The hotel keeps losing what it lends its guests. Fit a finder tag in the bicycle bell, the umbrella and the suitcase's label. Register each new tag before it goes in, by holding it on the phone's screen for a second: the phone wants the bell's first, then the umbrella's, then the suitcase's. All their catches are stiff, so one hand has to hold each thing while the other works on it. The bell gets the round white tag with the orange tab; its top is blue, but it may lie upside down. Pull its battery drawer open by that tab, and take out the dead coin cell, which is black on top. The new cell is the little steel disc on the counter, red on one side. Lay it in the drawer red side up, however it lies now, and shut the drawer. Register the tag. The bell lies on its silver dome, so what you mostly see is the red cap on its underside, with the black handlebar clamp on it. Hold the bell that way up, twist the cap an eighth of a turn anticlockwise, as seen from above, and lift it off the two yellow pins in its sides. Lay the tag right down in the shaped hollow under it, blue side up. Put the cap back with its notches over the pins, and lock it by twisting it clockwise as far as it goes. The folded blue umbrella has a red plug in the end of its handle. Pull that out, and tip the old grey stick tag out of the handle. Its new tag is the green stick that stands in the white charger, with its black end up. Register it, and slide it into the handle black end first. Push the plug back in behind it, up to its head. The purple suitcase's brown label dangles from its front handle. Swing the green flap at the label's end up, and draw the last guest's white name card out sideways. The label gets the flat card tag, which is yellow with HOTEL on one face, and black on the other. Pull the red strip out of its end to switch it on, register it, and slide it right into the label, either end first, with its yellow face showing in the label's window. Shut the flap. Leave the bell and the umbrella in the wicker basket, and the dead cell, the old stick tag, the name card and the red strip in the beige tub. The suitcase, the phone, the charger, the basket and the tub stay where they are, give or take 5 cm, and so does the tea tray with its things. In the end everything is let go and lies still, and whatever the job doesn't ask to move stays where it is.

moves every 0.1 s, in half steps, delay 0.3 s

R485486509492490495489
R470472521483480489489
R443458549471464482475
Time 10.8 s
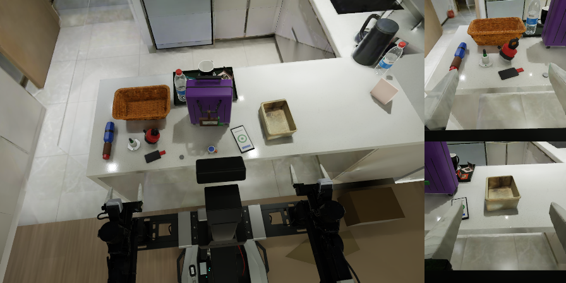C563 R587710328492506600600500508100 L420711309491508599600499509099

R422456571465454478481
R407476590461452475472
R404492600464454475481
R392520595466454479475
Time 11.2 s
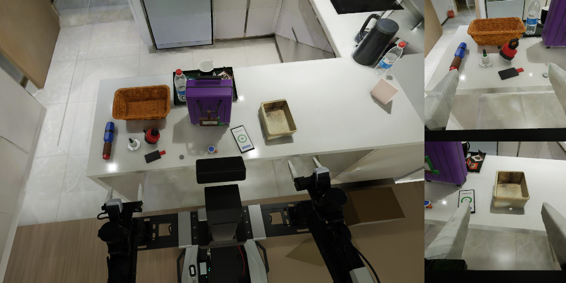C563 R580705334478521595597493524077 L420711309491508599600499509099

R389534589470458481485
R388556576474458481481
R389566567476460482488
R394582556476464485493
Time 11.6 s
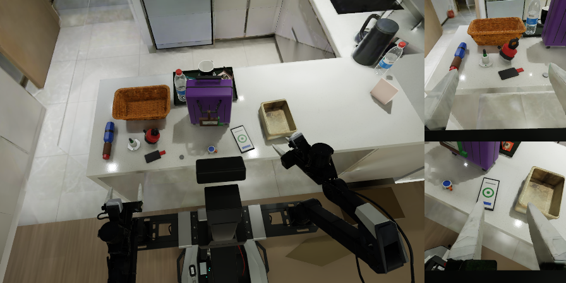C563 R561705352457546577583487554044 L420711309491508599600499509099

R395588547478466486500
R400600534480466487500
R403604526481468488500
R409612513484470488500
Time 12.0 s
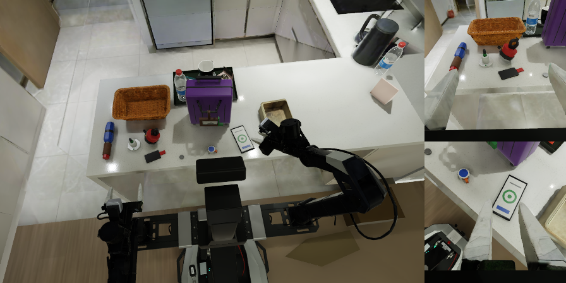C563 R541717364446563556565489575029 L420711309491508599600499509099

R411616505484470488500
R423614494485472490500
R433606490486476491500
R454578490490484494500
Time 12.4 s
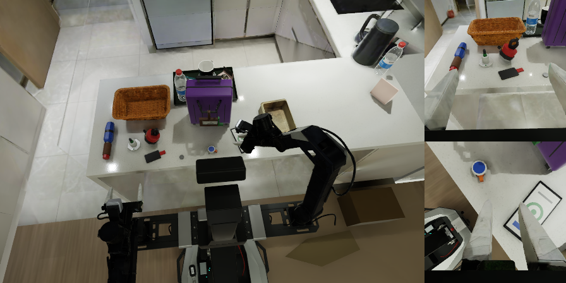C563 R523737368442573536547494588029 L420711309491508599600499509099

R467550496495490497500
R479526503
R482516505
R489508502
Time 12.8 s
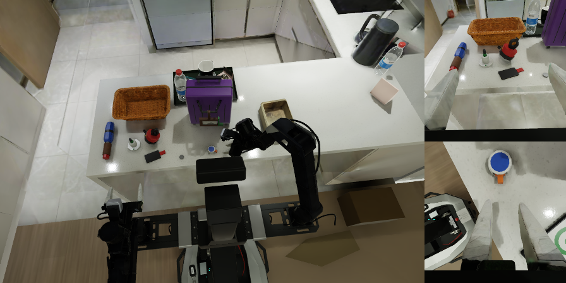C563 R513756366442579521534500594029 L420711309491508599600499509099

R494504501
hold
hold
hold
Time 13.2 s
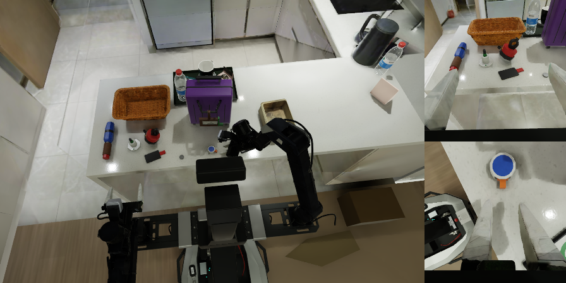C563 R510759367442579520532500595029 L420711309491508599600499509099

hold
R486512503
R477522507
R478522505497498501500
R483520504
R487516506
R488514504
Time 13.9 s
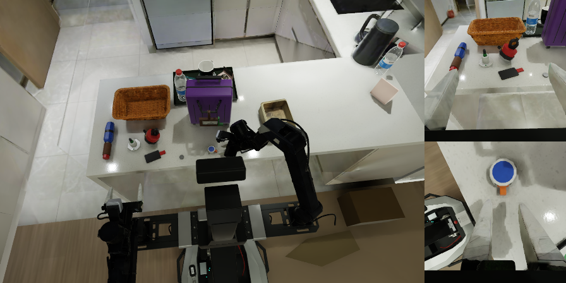C563 R507761368441578520532500595029 L420711309491508599600499509099

R489514502
R489512502
R489512502
R489512502
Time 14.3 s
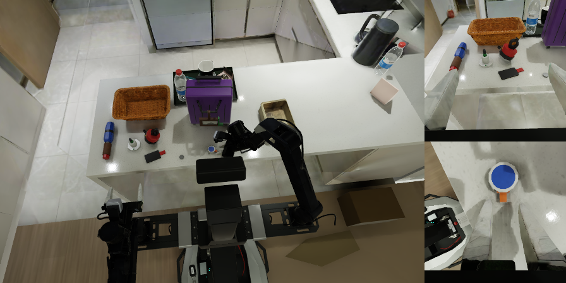C563 R505764369441579519532500595029 L420711309491508599600499509099

R492510502
R496506502500500500471
R499502502500500500471
R500500500500500500485
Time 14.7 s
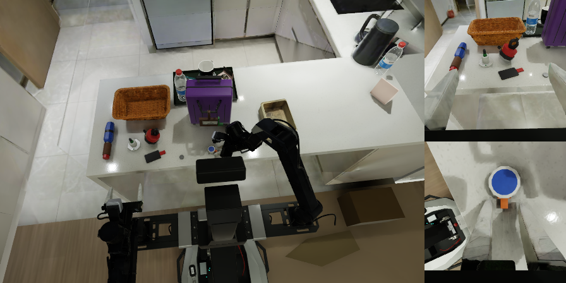C563 R503766369441579519531501595029 L420711309491508599600499509099

R500498500500500500492
R500498500500500500492
R500500500500500500492
hold
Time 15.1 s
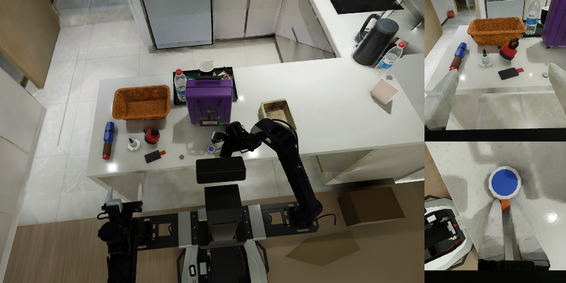C563 R503767369441579519531501595008 L420711309491508599600499509099

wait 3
R502486504503494499492 L512484510494510506496
R505472508503486499492 L527470522485522512500
R505480510502470501492 L544452549474538519489
R504490519503456502492 L557442571469548523491
R506504520502460501492 L569452596467556522486
R505512515498468499492 L576464608468560520490
R502518508498484499492 L574490618471556520487
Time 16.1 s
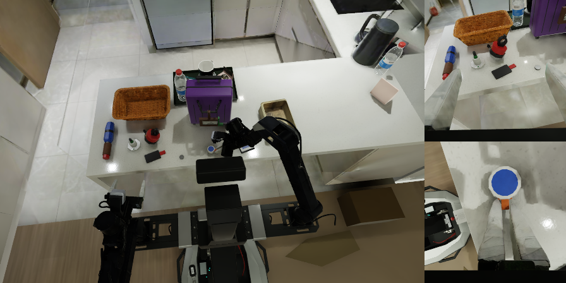C563 R503764369439578510514498599008 L426705315507520598599509491090

R500522504 L576504624476554516491
R501516498 L579530619479554510488
R501508498 L576546615480552509492
R502506497 L575566602482548505491
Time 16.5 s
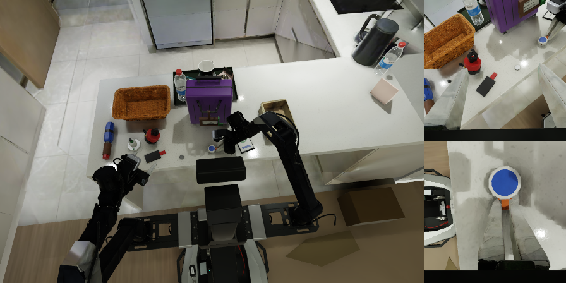C563 R504766372438579499496498600008 L441699335540540583585518450074

R502506497 L577578596483546504495
R502506497 L576594581486544500500
R504506498 L575604571487542499500
R502504497 L572612558488540497500
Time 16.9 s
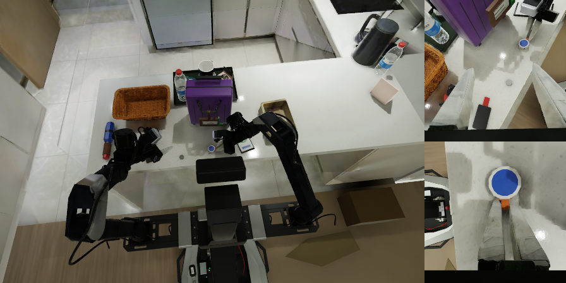C563 R503767372438578499496498600008 L456708355563551559561516422062

R502504497 L572618548489538495500
R501504498 L567626533492536495500
R501504498 L564630522493534493500
R501504498 L556624509491530492500
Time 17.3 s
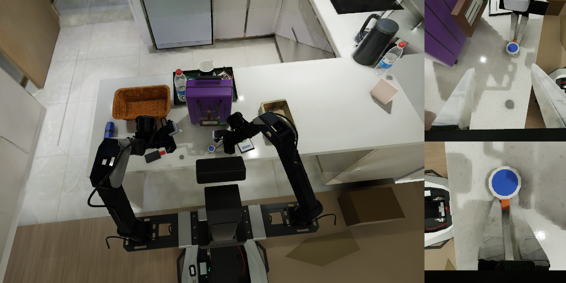C563 R503767372437578499496498600008 L470728368577554534536508407060

R501504498 L551616502491526492500
L537582497494518494500
L527552498498510496500
L522526502
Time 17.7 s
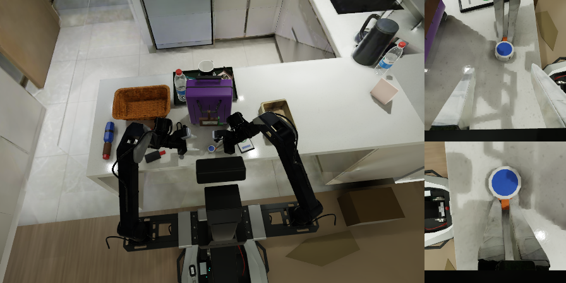C563 R503767372437578499496498600008 L481751371585551513514502401060

L520512506
L513506501
L507502500
hold
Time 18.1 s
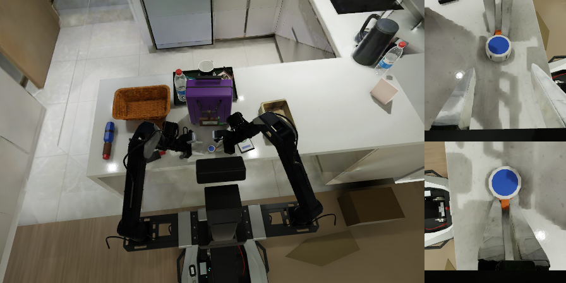C563 R503767372437578499496498600008 L486761371587549507508500400060

hold
L518512505499506502500
L531522508499510502500
L530522505500510500500
L524518503
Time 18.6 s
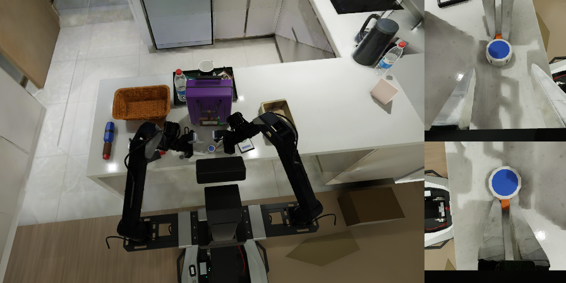C563 R503767372437578499496498600008 L488761371587549506507500400060

L521514504
L522512502
L521510501
L513506501
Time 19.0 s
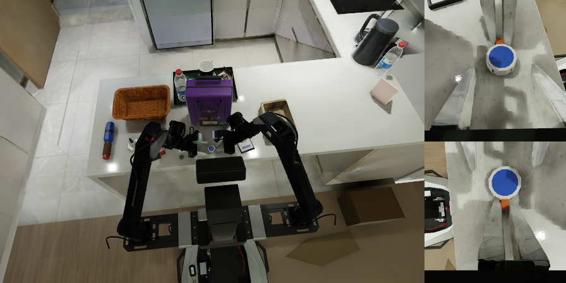C563 R503767372437578499496498600008 L493765372587549502503500400060

L511506502
L512506503
L514508500
L514508500
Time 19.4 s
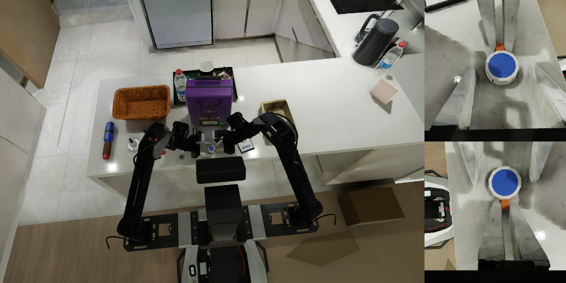C563 R503767372437578499496498600008 L496767372587549502502500400060

L510506499502502501460
L504504500501500503460
L502504501499500502460
L500502500500500500465
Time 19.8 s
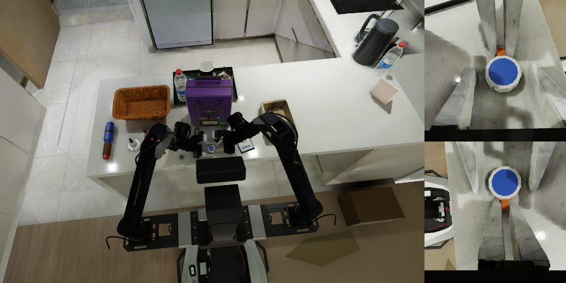C563 R503767372437578499496498600008 L498768372587549502502500400054

L500502500502500501465
L500504500500500500465
hold
hold
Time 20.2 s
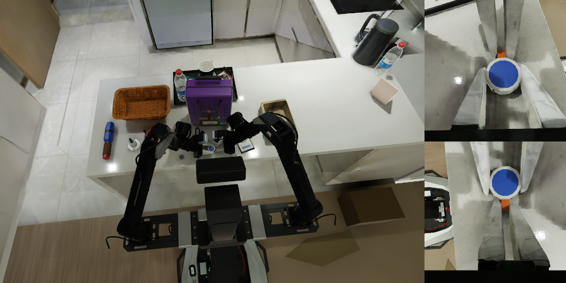C563 R503767372437578499496498600008 L498768373587549502502500400036

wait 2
R515498502
R527496503
R525496502
R528498501
R528498501
R529498502
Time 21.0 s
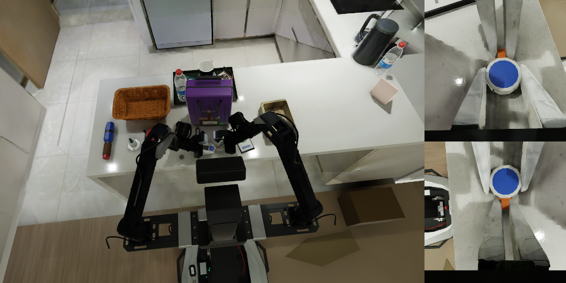C563 R505767372437578499495497600008 L499767373587548502502501400036

R525496502
R522496502
R525498502
R525498502
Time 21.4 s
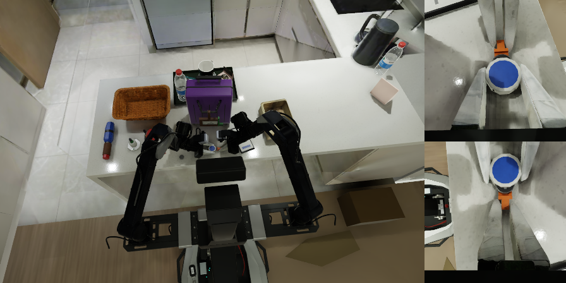C563 R508767372437578499495497600009 L499767373587548502502501400036

R525498502
R518496502
R513496501
R512498500
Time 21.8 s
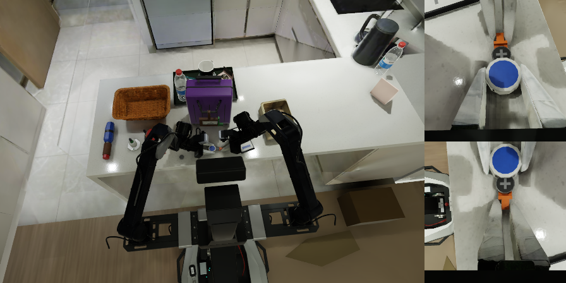C563 R510767373437578499495497600009 L499767373587549502502501400036

R511496502
R509496501
R509496501
R507498500
R504498500
hold
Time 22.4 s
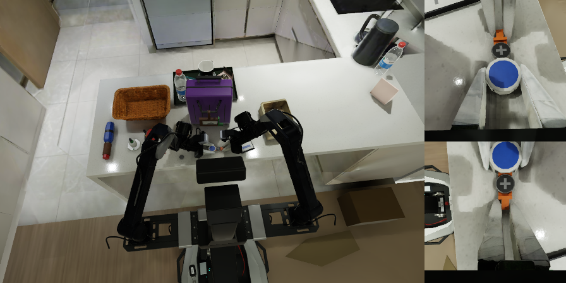C563 R512767373437578499495498600009 L499767373587549502502501400036

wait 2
R502498501500500500529
R502498501500500500529
R496496502501500503521
R488494504504498505500 L506500494
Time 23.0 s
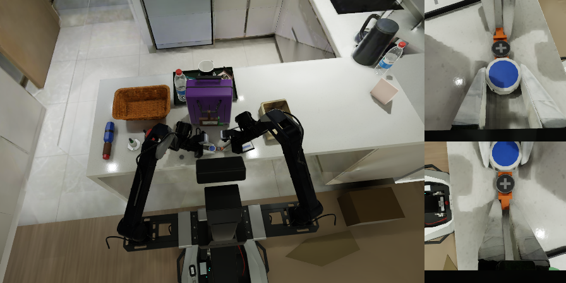C563 R513767372438579499496498600011 L499767373587549502502501400036

R489494502504498505500 L509500494
R492494502 L508500495
R493496503 L505500496
R485496502 L505500496
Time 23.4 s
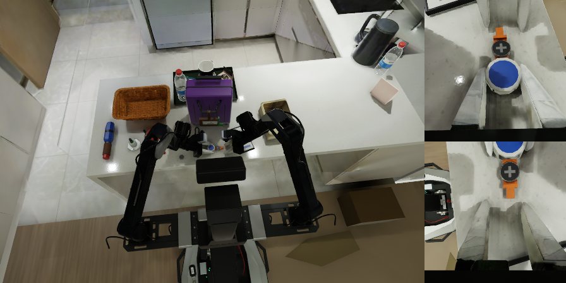C563 R514767372439579499497499600035 L498767374587549503503501400036

R474496500500498500500 L505500496
R471498501 L502500497
R476498501
R486498503
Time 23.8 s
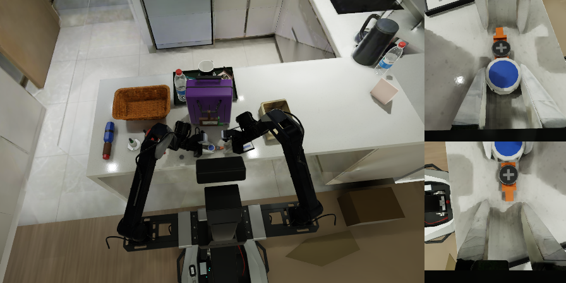C563 R513767372438579499497499600035 L498767373587549503503501400036

R487498501498500499500
R485498502
R482496503
R483496501
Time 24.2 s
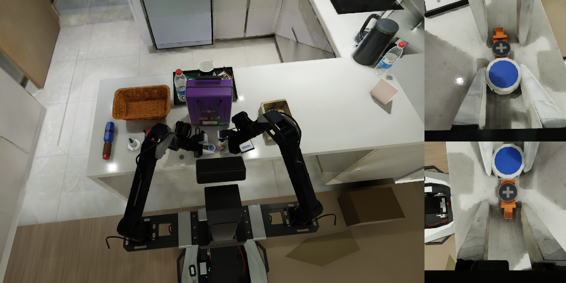C563 R509767372438579498496499600035 L499767373587549502502501400036

R489498502501502498495
R494498501501502498495
R497498501500500500494
R499498502502500501494
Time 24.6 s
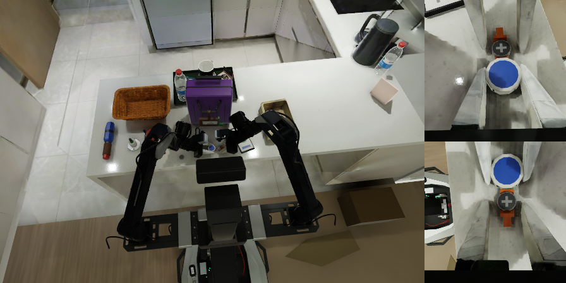C563 R506767372439579497496500600034 L499767373587549502502501400036

R499496502502500501494
R499496502502500501494
R499498502500500500494
R499498502500500500494
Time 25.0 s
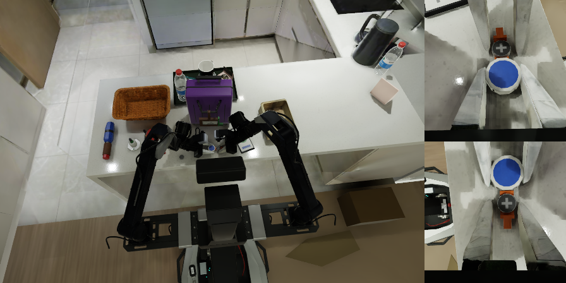C563 R506767372439579498497500600026 L499767373587549502502501400036

R500500500500500500494
R500498500500500500495
R500500500500500500495
R500500500500500500507
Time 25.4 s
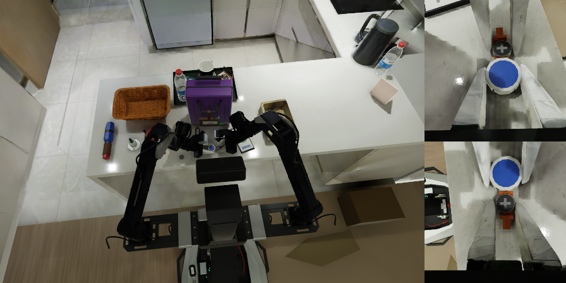C563 R506767373439579498497500600022 L499767373587549502502501400036

hold
hold
hold
R503484502
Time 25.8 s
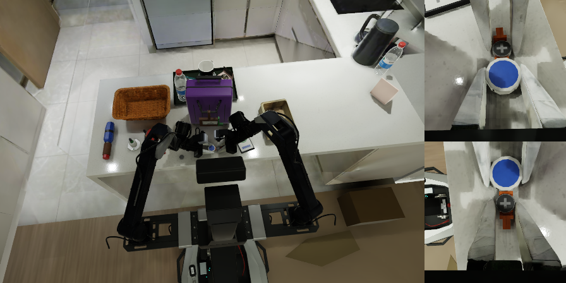C563 R506767373439579498497500600021 L499767373587549502502501400036

R507466504
R518446509500506500500
R525436513502512501500
R563442535503538499500
R596452551501560498500
